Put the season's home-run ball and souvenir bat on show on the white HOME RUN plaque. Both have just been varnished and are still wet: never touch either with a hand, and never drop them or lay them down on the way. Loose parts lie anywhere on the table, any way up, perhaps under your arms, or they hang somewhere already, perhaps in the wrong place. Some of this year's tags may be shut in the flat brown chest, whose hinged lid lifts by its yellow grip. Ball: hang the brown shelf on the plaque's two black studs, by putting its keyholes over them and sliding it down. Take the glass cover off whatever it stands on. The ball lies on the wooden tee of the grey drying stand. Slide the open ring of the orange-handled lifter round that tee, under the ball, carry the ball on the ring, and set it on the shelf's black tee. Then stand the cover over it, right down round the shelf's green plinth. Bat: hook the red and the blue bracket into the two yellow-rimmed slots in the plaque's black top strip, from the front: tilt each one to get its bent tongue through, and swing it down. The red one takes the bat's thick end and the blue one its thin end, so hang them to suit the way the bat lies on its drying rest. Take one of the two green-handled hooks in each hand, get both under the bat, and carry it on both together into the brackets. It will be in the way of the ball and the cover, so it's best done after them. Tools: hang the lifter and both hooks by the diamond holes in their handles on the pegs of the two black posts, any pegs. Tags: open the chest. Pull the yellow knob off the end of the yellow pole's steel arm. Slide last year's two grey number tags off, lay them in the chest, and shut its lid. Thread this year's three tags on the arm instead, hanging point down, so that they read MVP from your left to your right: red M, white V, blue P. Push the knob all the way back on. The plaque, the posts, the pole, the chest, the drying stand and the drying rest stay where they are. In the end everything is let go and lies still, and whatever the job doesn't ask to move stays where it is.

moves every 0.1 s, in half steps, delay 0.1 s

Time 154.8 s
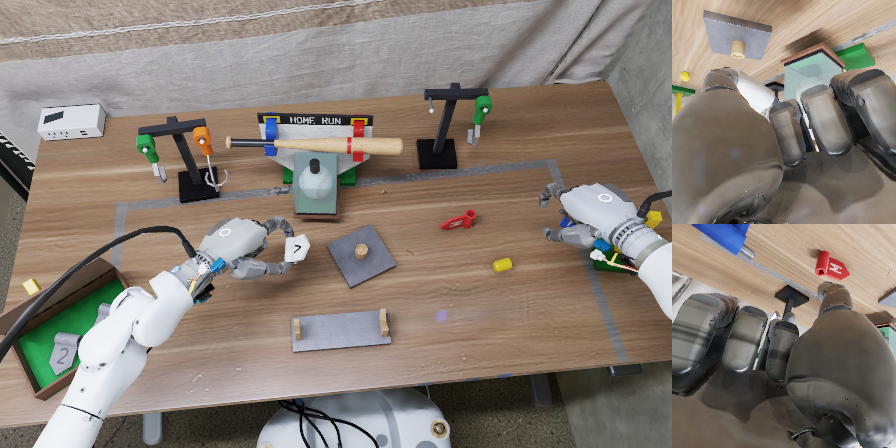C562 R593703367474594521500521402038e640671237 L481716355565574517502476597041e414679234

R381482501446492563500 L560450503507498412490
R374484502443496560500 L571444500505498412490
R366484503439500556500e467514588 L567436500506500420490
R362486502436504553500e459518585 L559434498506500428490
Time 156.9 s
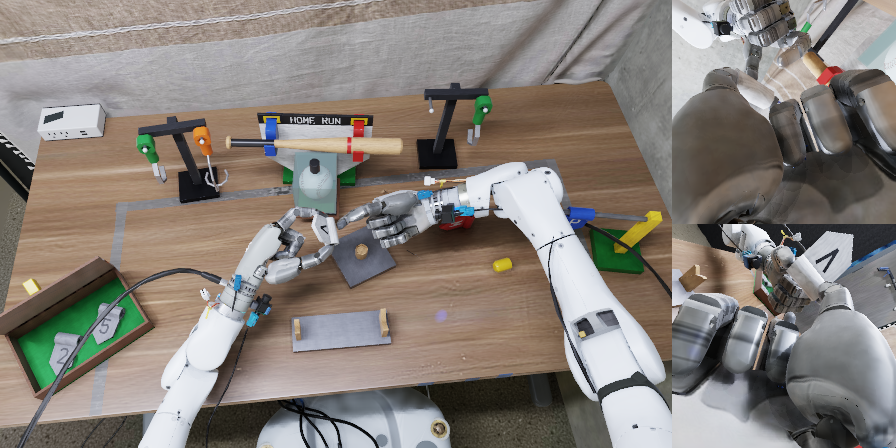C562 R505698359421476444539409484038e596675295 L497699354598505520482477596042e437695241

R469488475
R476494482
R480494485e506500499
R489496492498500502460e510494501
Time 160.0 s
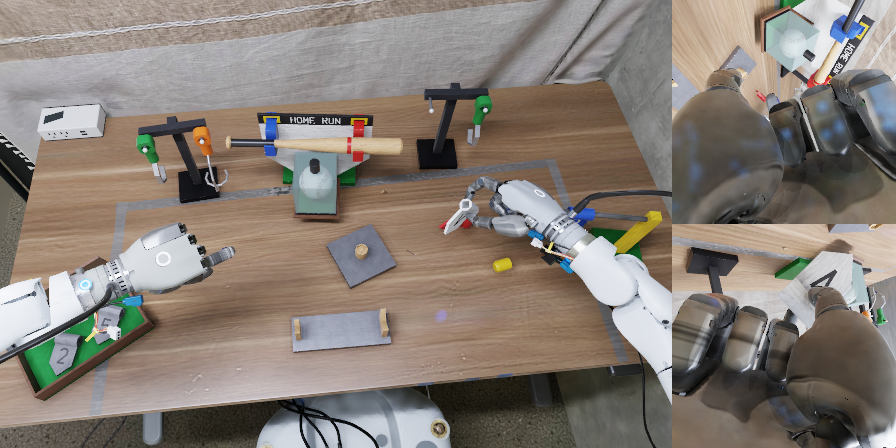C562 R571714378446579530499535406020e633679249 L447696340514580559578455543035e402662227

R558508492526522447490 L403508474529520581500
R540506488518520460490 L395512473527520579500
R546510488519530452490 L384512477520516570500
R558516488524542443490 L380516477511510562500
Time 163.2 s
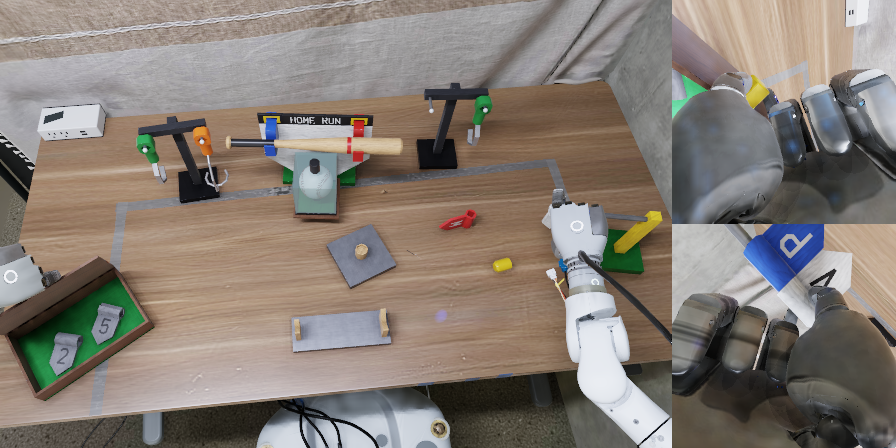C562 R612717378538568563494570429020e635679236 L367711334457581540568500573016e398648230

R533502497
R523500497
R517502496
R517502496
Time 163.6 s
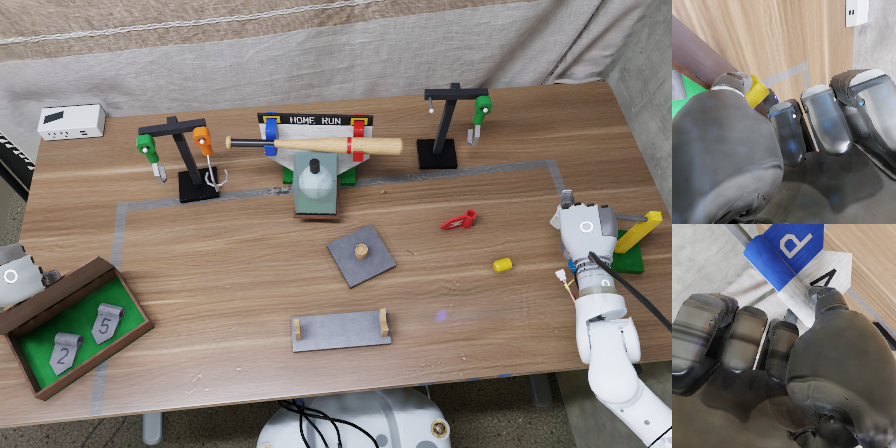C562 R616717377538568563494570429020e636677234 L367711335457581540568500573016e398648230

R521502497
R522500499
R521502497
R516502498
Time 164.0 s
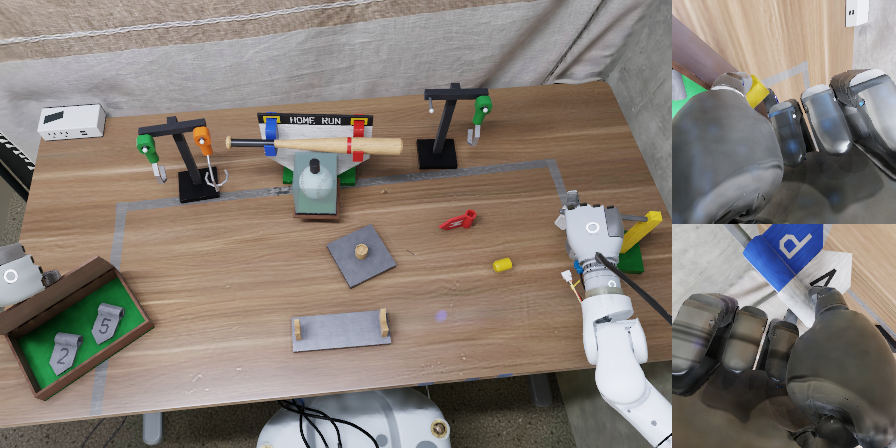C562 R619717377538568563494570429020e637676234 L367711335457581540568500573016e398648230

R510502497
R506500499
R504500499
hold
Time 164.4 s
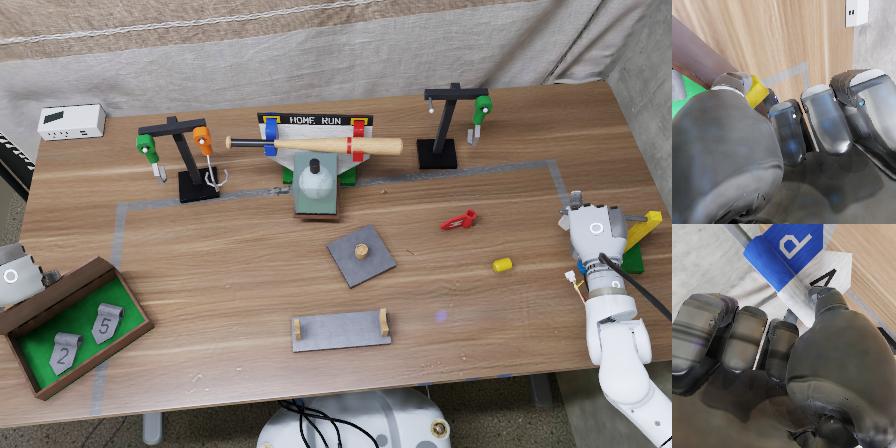C562 R620717377538568563494570429020e637676233 L367711335457581540568500573016e398648230

R504502499
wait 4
R500500500500500500525 L507502493504500501490
R500500500500498500525 L512504486508500503490
R498500500500498500521 L515506482507502505490
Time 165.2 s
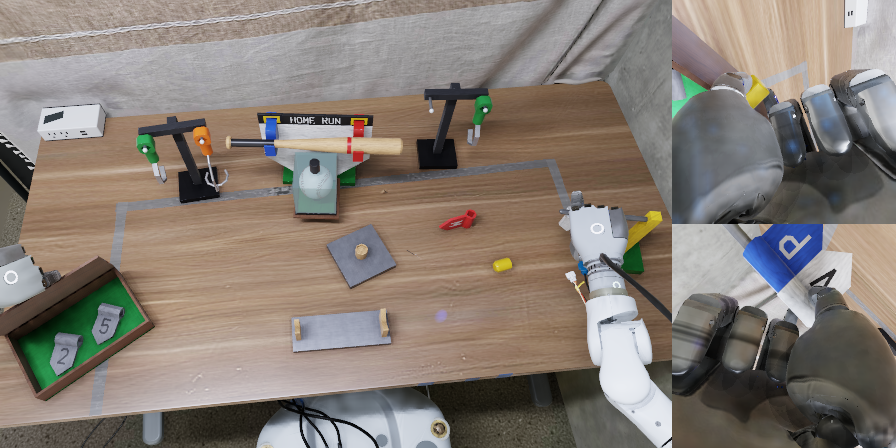C562 R620718377538568563494570429035e638676233 L368711334456579542567499574016e398649227

R498500500500500500505 L515508480507502505490
R486472482 L517508482507500505490
R475446464 L517508482508500503490
R442462469505498521500 L517510480510502503490
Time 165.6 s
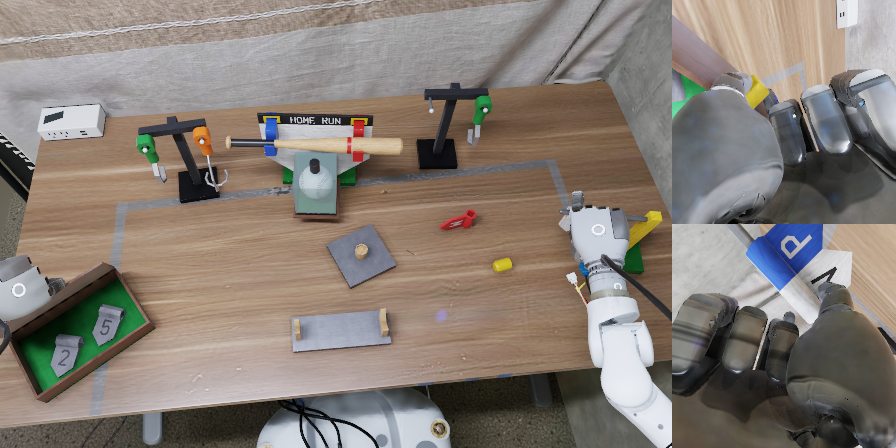C562 R618713373539568562493570428038e637677231 L370712331453575546568497574016e399653218

R420500482506500543500 L517512478509502505490e515538454
R397546497505502565500 L520514475509502505490
R383562513507504576500 L524518473509500505490
R385576526504506583500 L529528466513500508490
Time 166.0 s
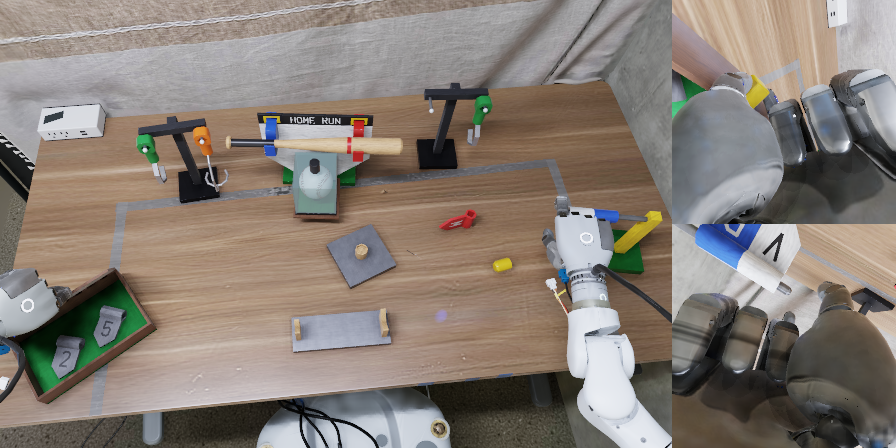C562 R601719372510575565464564432038e629685228 L373713328450569552568495573016e403661208

R396582535498506587500 L534536458517502509490
R431572547487500579500 L540550449521502511490
R456566554480492570500 L543564442522502513490
R493538551482488544500 L541576441522502513490
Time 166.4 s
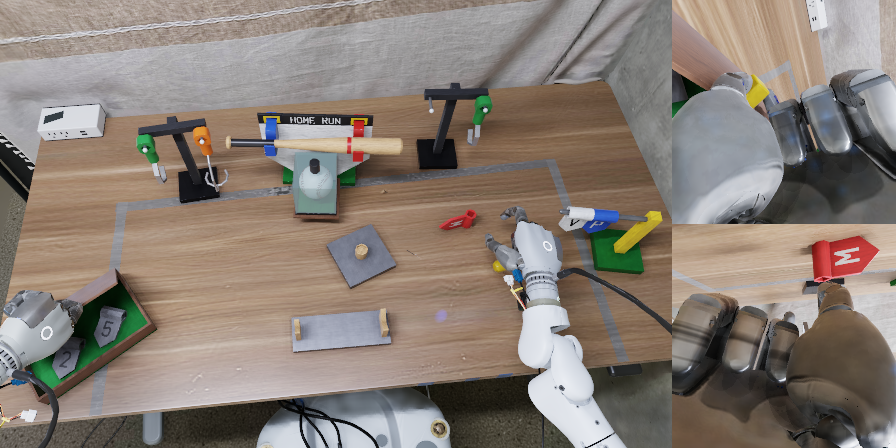C562 R583736379465575557438527427038e615696233 L377717322443552563570490571016e412670193

R506522543484486526500 L539586441520502513490
R498516540480472523500 L532594446520500513490
R484518540476458529500 L525598451520500513490
R499504532488474514500 L516590460518500513490e552530477
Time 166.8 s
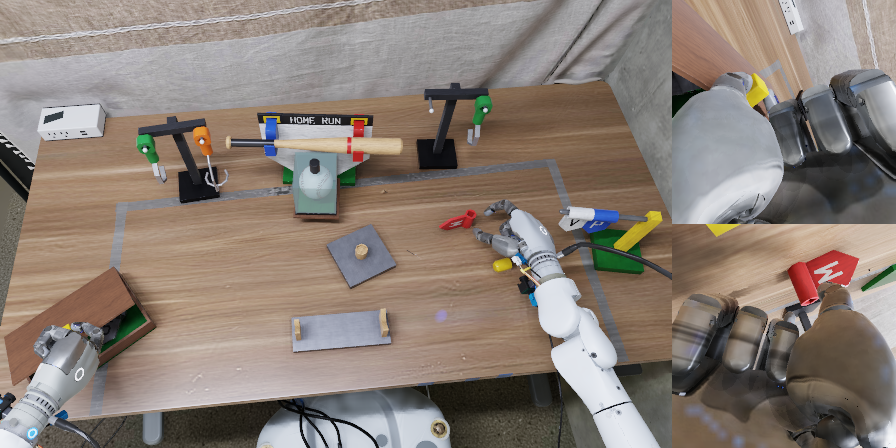C562 R579742385440572534452501412038e616695242 L383728316440531573573485566016e424678181

R513494522 L509578469514498512490
R499498504 L503560478513500510490
L502546484511500508490
L499528490505498505490
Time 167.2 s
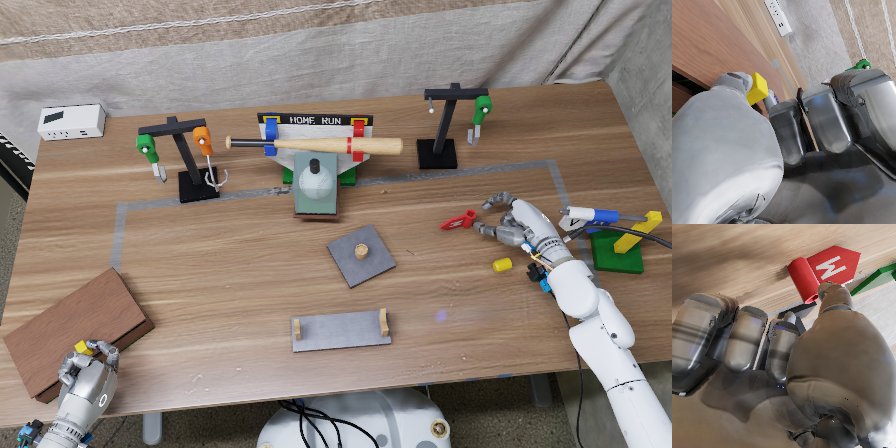C562 R581742388438572532454500411038e618693248 L385738312439517577576484563016e431683180

L497518493
L497512493
L497512493
L497510493
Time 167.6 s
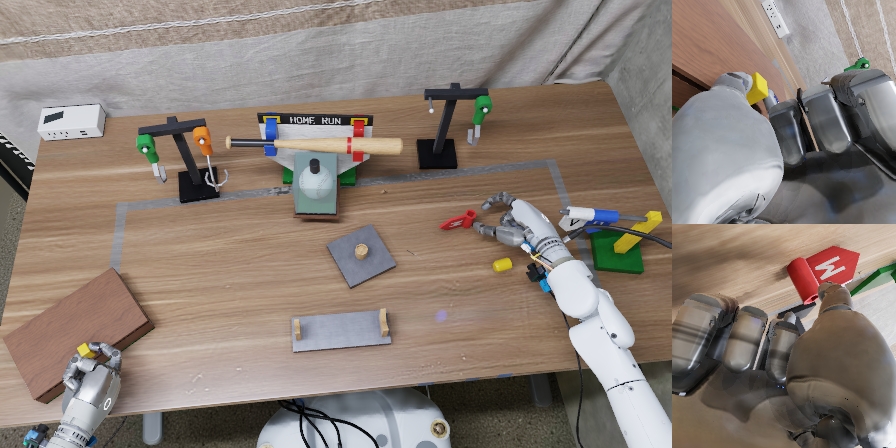C562 R581742388438572532454500411038e618693248 L385739312438516577575484564016e432685181

L497510493
L497508495
L497508495
L497506495
L498504498
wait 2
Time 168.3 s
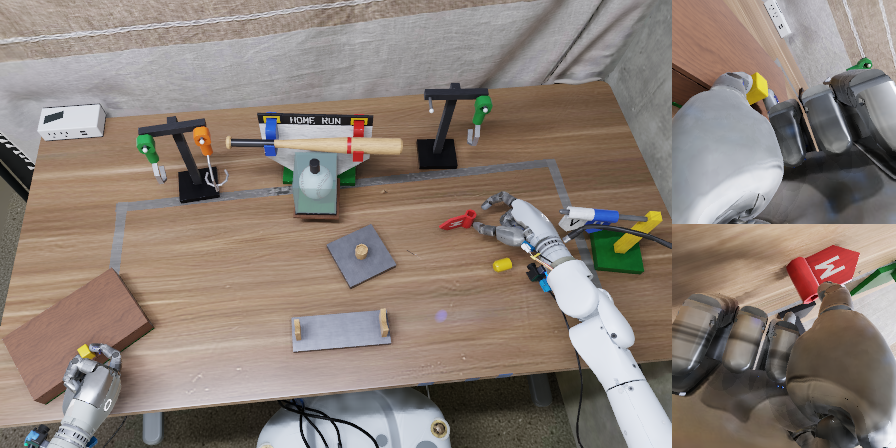C562 R581742388438572532454500411038e617693249 L385740312438516577575484564016e433685181

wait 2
R489512506 L500500500500500500527
R480526511 L500500500500500500527
R476528511 L500500500500502500519
R480524509 L506494503
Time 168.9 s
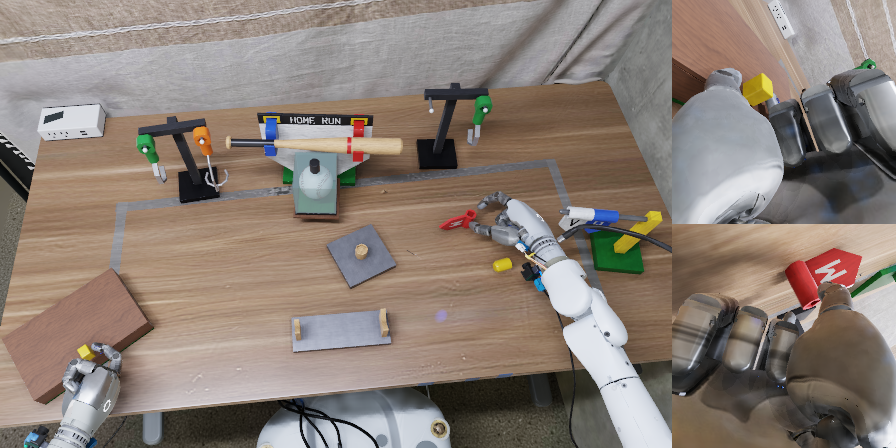C562 R578745389438572532454500411038e616694251 L384741311437517576575485565037e433684179

R487516508 L523478481
R487514506 L540464459
R493508503500500502460 L551442457
R496504501500500502460 L552428465
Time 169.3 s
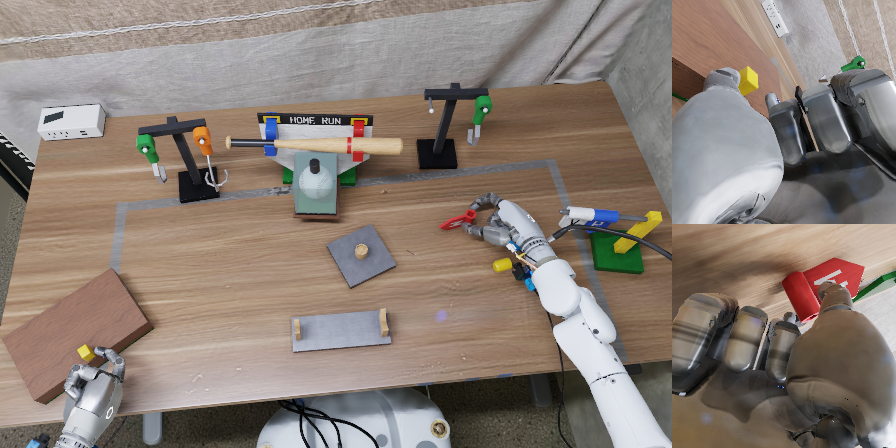C562 R575747391438572532454500411020e614694253 L390735306438517576575485565037e435681173

R502502500500500500483 L548420477
R502502500500500500483 L543428482
R500502500500500500483 L526460488e496466471
L513484496e494480487
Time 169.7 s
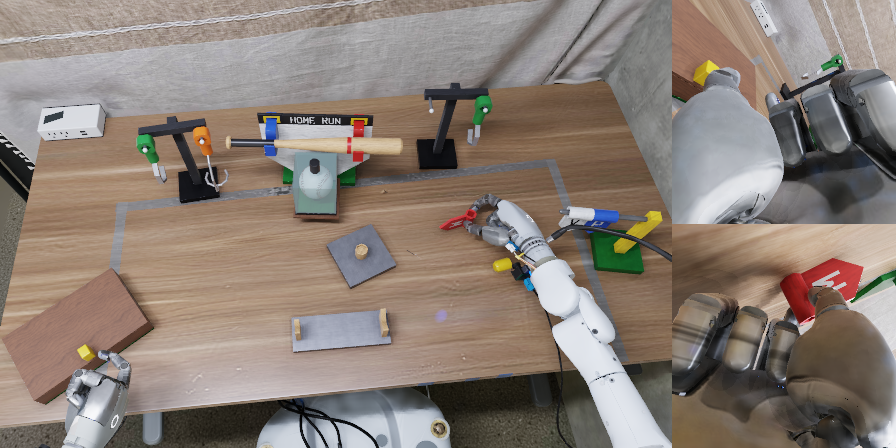C562 R575747391438571532454500411020e613695253 L397722303438517576575484564037e436674164

L506500499
L506496503
L504496503
L506496503
L504496503
L504498501
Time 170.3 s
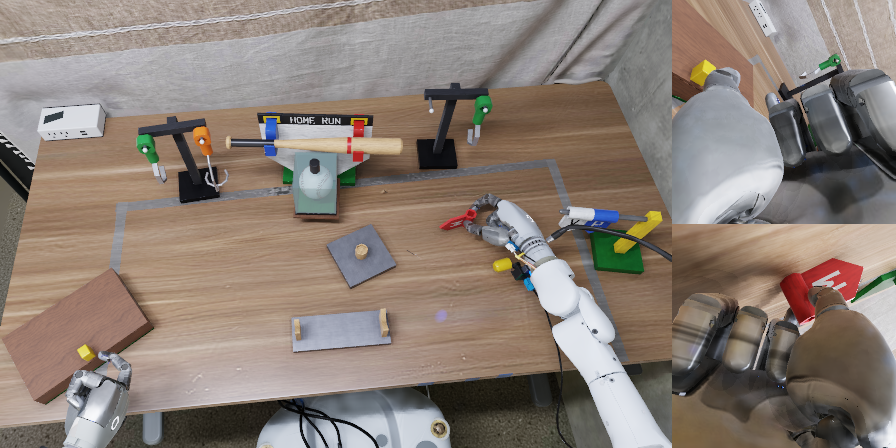C562 R575747391438571532454500411020e614694253 L397722302438517577575485564037e436672163

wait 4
R496468499
R492436499502498500490
R495416495509500483490
R501418490511504465490
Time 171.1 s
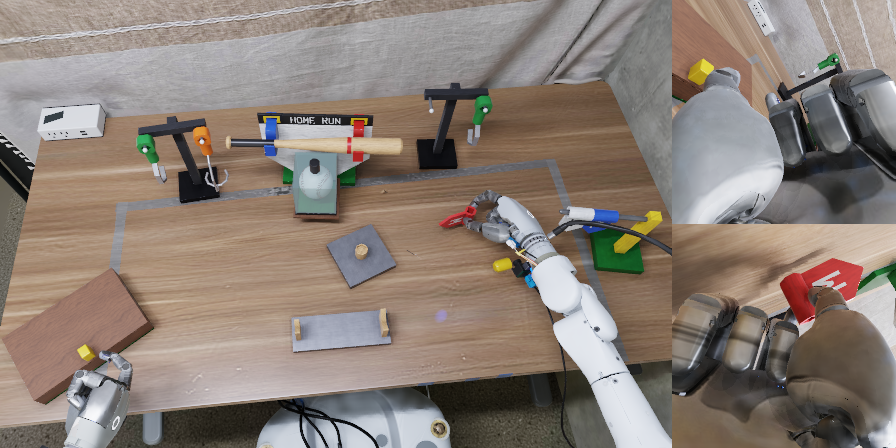C562 R575740391442574533454503411020e616693251 L397721302438517577575485564037e436672163

R503430480514510445490
R507442477516512432490
R510454471513512425490
R518466472511512423490
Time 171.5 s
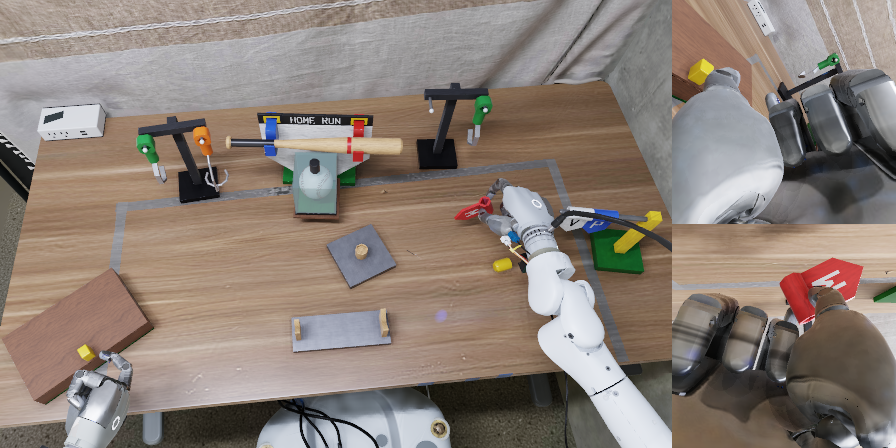C562 R582728387486588545454534418020e621690250 L397721302438517577575485564037e436672163

R526470473511514423490
R532478472507514422490
R539484471503516422490
R546486472503520422490
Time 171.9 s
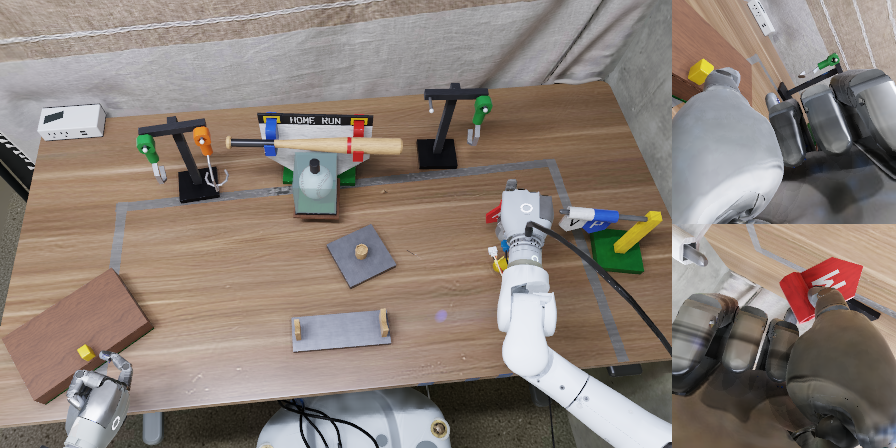C562 R591721382541576550473562427020e621688257 L397721302438517577575485564037e436672163

R538488473502522430490e460520525
R534486473501524437490e453534505
R538498485500518462490
R546510503498510484490
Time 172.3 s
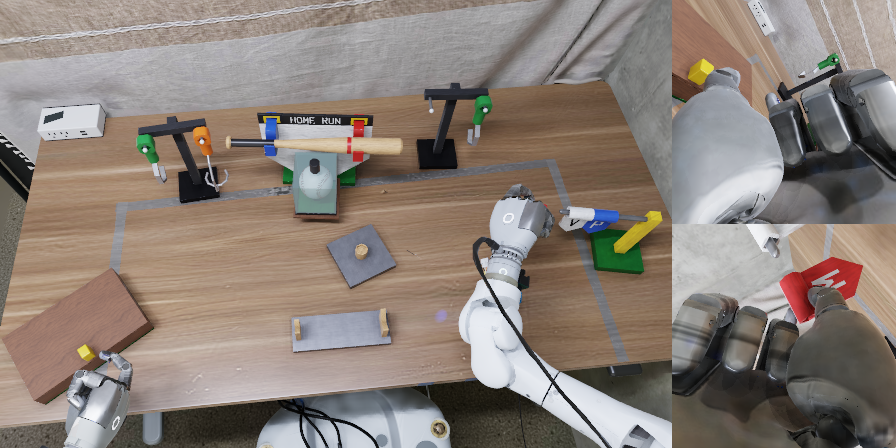C562 R597717378574551544491572431020e617690262 L397721302438517577575485564037e436672163

R531504507499504492490
R512498504
R504496503
R502496500
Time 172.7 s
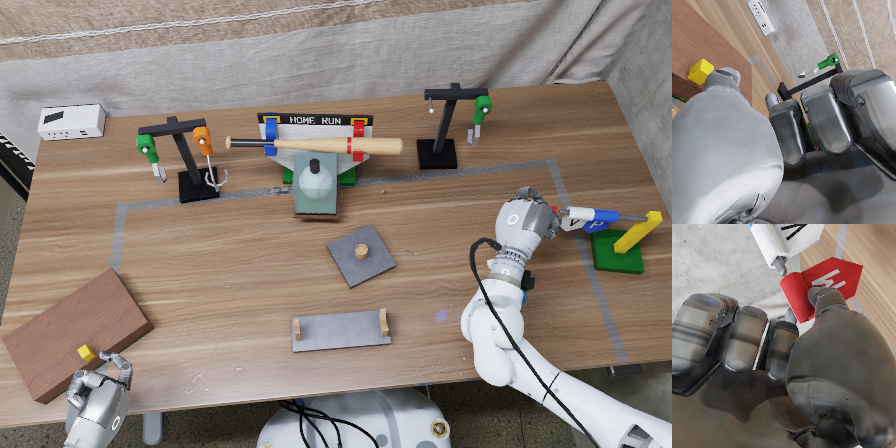C562 R601718379577549542493572431020e616690262 L397721302438517577575485564037e436672163

R502498500
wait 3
R506498501
R512496502500500502490
R516496500
R516498498
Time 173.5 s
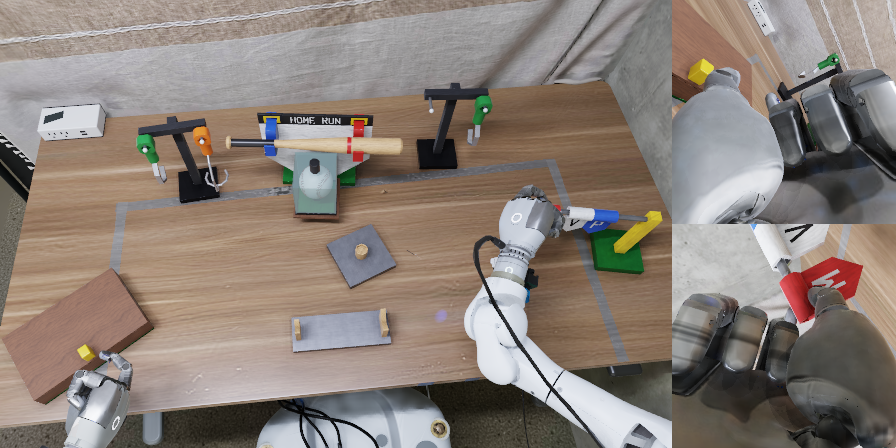C562 R604717379576549542492572431020e618689261 L397721302438517577575485564037e436672163

R523502495
R529500494e513500478
R537500493e518498474
R544500492
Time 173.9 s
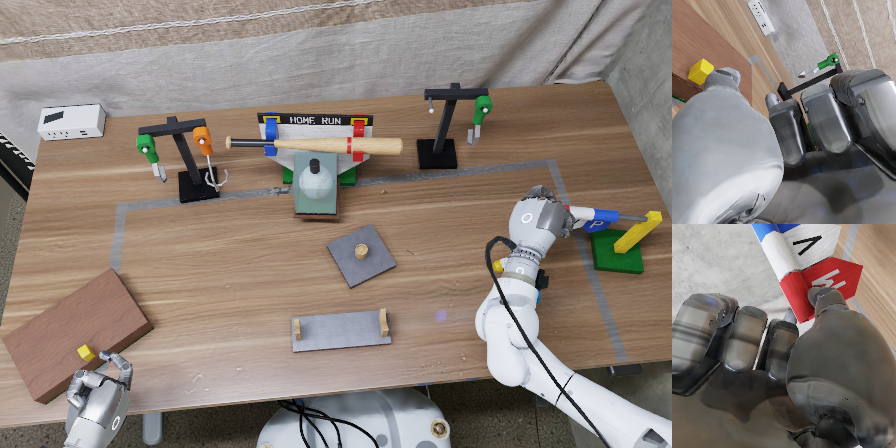C562 R609717378576549542492572431020e620688259 L397721302438517577575485564037e436672163

R529500494
R523498495
R523500497
R529500496e511498481
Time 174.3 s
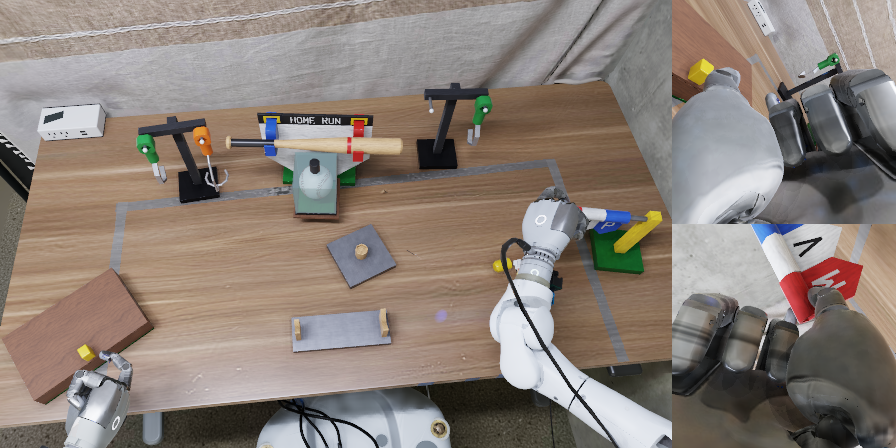C562 R615717378576549542492571430020e623686257 L397721302438517577575485564037e436672163

R517500496e503504480
R515502496
R515502496
R517500496
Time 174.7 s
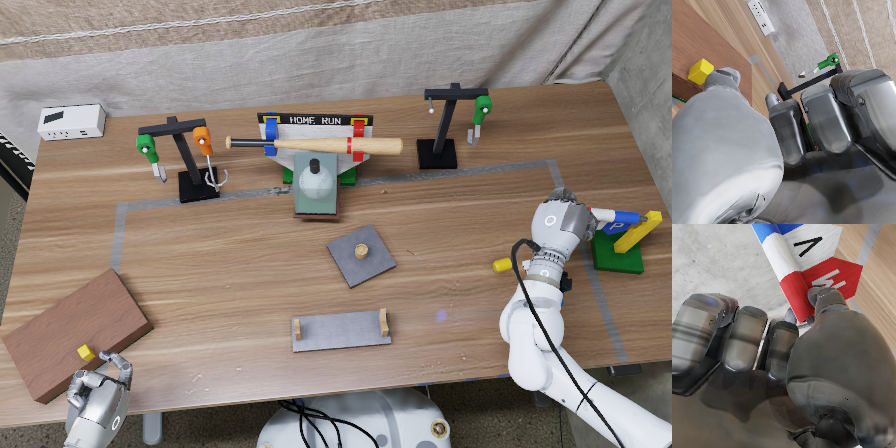C562 R618718378576549542492571431020e625686255 L397721302438517577575485564037e436672163

R515500496
R514500498
R512502498e502504484
R508500497e500506486
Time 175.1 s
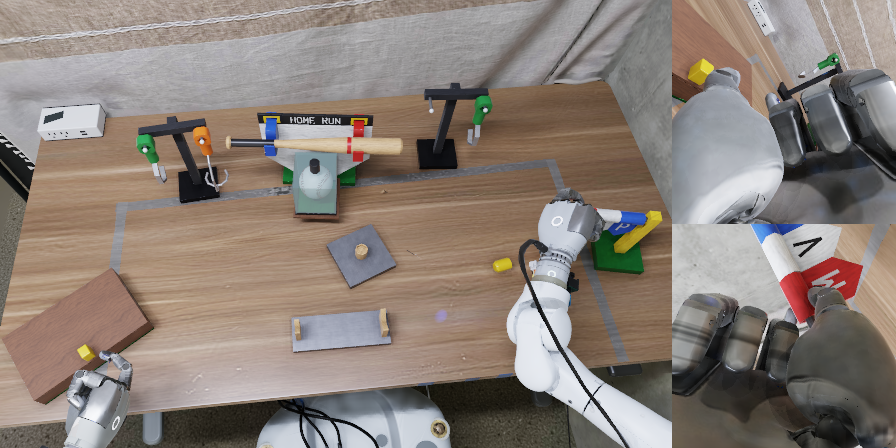C562 R621717377576549542492572431020e626685254 L397721302438517577575485564037e436672163

R505500497
hold
hold
hold
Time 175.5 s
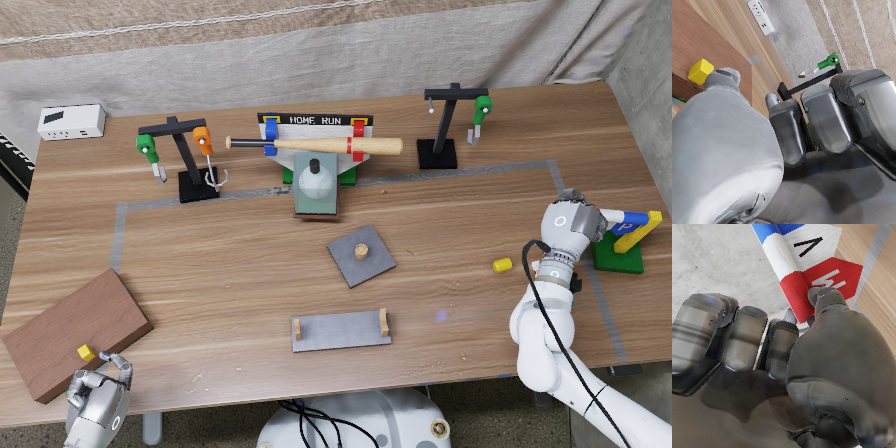C562 R621717377576549542492572431020e626686253 L397721302438517577575485564037e436672163

R498502500500498500525
R498500500500500500525
R500500500500500500520
R500502502500500500505
R484474488502498500500
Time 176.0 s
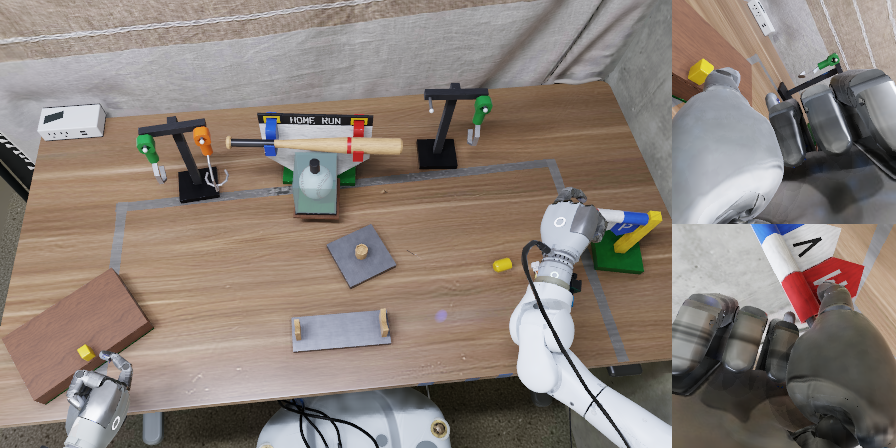C562 R621717377576549542492572431038e627685252 L397721302438517577575485564037e436672163

R468446471
R445438464491494509500e529476482
R430446464479490517500e534466489
R442460471477490517500
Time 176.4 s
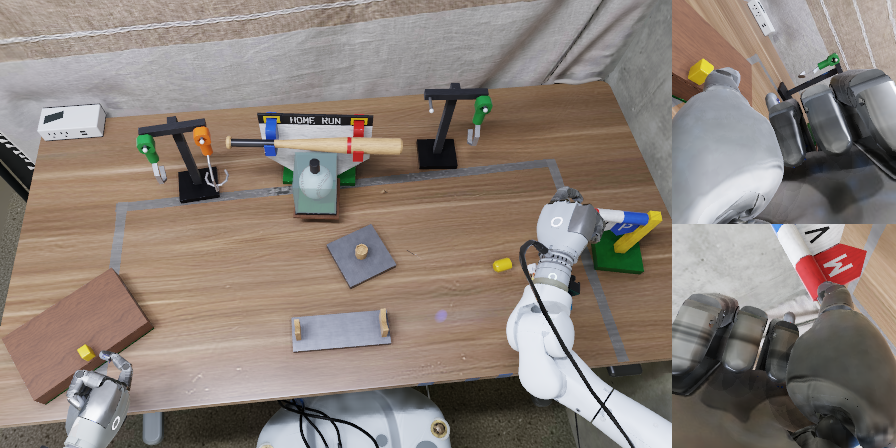C562 R612708371572556540490566425038e630681251 L397721302438517577575485564037e436672163

R457478478476492513500
R465506477466492513500
R463516474459490516500
R462546480451480517500
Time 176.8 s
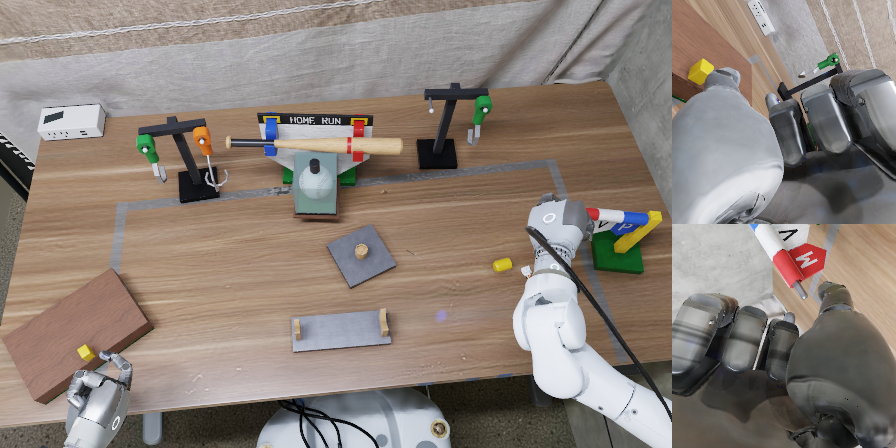C562 R604711365563573527489543410038e636673253 L397721302438517577575485564037e436672163

R460578484443472520500e524450514
R458596494449460519500e520460505
R458600508458454522500
R460592508471454522500
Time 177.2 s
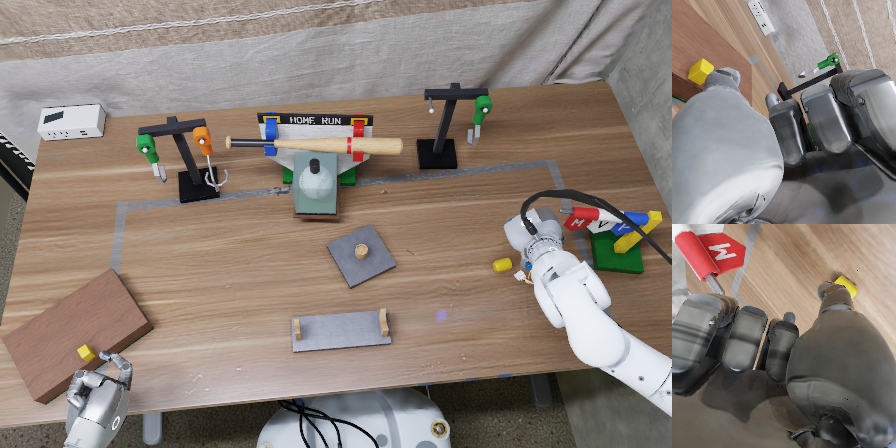C562 R592731362544589511512506401038e640666255 L397721302438517577575485564037e436672163

R456578510480456523500
R477542509490476513500
R501516504497496504500
hold
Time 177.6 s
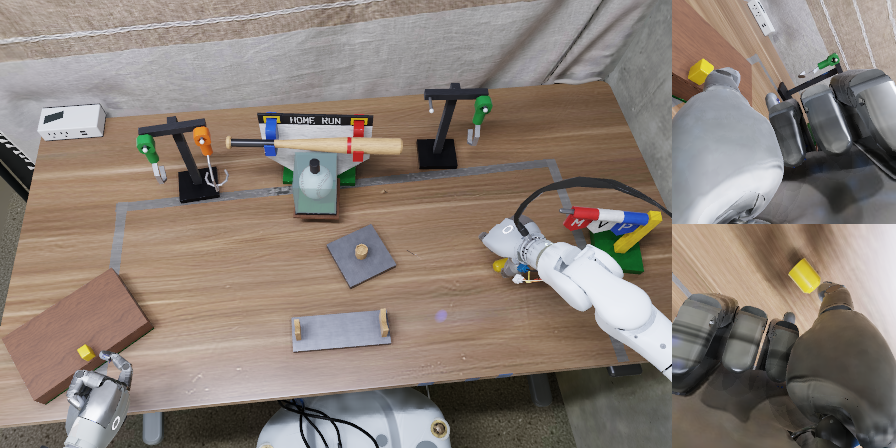C562 R586741363532594510531500405038e640664256 L397721302438517577575485564037e436672163

hold
hold
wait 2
R510522503
R518544505498500500500
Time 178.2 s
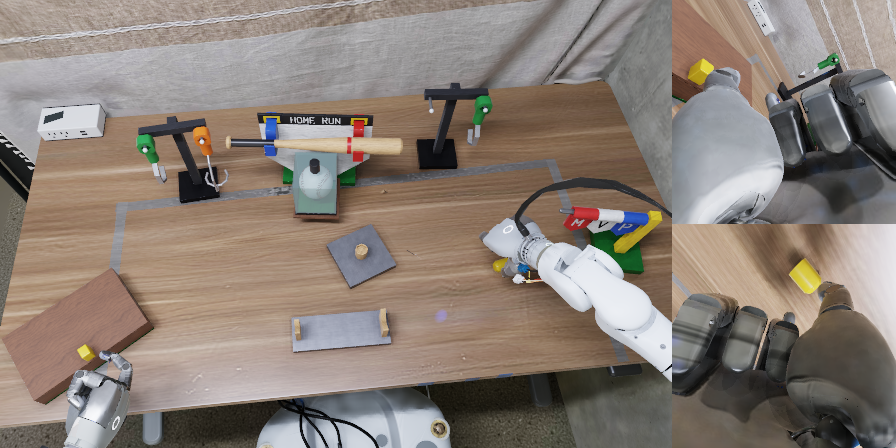C562 R587741364532594512531501405038e640665256 L397721302438517577575485564037e436672163

R518552501
R514544502
R509530505
R510526503
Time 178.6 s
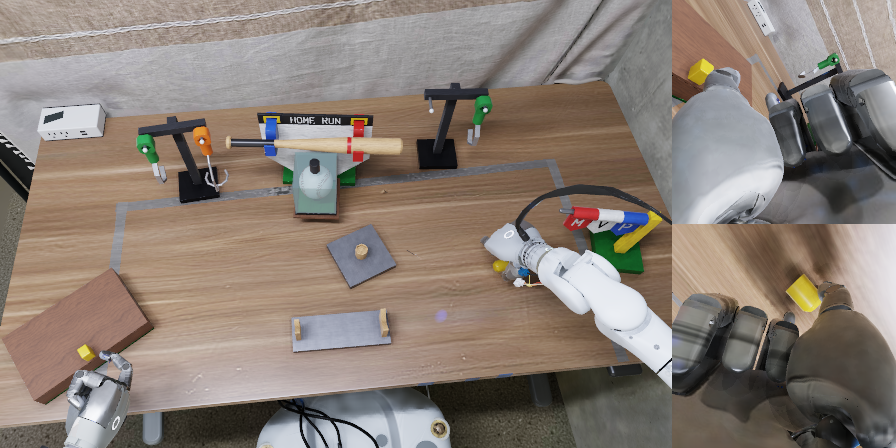C562 R590750364532594510530500405038e639667257 L397721302438517577575485564037e436672163

R504516501500500500460
R500508500500500498460
R498502500500500500482
R498504498500500500482
